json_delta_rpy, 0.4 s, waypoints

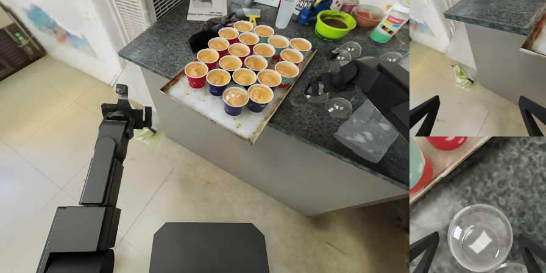R 711 -399 30, 42 9 -90, 21 -98 0, 99. L 611 276 35, 85 9 -52, 2 -99 -14, 99. Base. Camera 219 25 535, 49 0 -87, 1 -100 0

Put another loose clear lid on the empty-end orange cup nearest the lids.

{"right": {"position": {"x": -2.0, "y": -0.6, "z": -7.0}, "rotation": {"roll": 0.0, "pitch": 0.4, "yaw": 0.3}, "grip": 0.91}, "left": {"rotation": {"roll": 0.0, "pitch": 0.1, "yaw": 0.0}}}
